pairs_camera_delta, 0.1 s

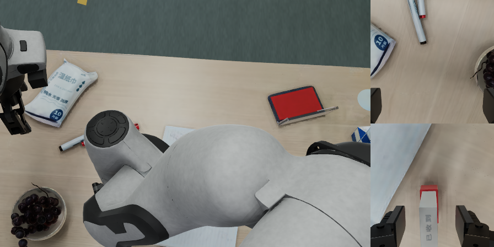R -122 149 1011, 0 43 90, -95 29 -14, 43. L -309 -28 879, 0 44 90, 22 88 -43, 85. Camera 1037, 0 -44 -90

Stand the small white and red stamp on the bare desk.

R: position x=+0 y=+0 z=+5 rotation rx=-0.1 ry=-0.7 rz=-1.0 grip=+1 | L: position x=+0 y=+0 z=+0
